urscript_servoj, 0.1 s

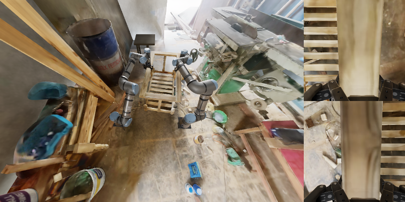R joints -70 -114 -63 -97 89 -154, 653 -373 490, -6 -3 -100, 12 99 -4, 70. L joints -109 -137 -27 -105 89 -192, 703 69 483, 1 -2 -100, 13 99 -2, 73. Camera -329 -19 1390, 49 2 -87, 3 -100 -1
servoj([-1.2289, -1.9851, -1.1010, -1.6871, 1.5606, -2.6850]) # right
rq_move(51) # right
servoj([-1.9039, -2.3963, -0.4660, -1.8326, 1.5534, -3.3548]) # left
rq_move(44) # left

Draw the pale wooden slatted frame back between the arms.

servoj([-1.2189, -1.9518, -1.1376, -1.6731, 1.5603, -2.6744]) # right
rq_move(99) # right
servoj([-1.9057, -2.3362, -0.5495, -1.7860, 1.5536, -3.3577]) # left
rq_move(89) # left
